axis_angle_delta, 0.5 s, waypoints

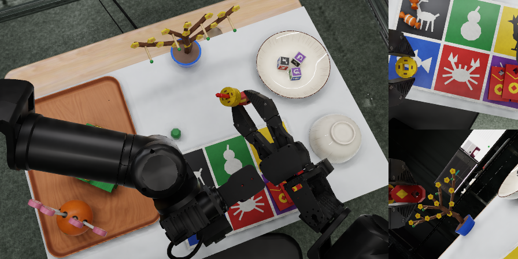R 404 -63 166, 87 50 0, -38 66 -64, 28. L 177 9 58, 1 -5 -100, -86 -51 2, 35. Camera 150 39 877, 26 0 -96, -1 -100 0

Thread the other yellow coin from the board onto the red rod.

right position: 0.0 0.0 0.0; rotation: -0.65 -0.76 0.10 0.1; gripper: 0.0
left position: 8.8 0.6 9.3; rotation: -0.96 -0.26 0.08 16.6; gripper: 0.0
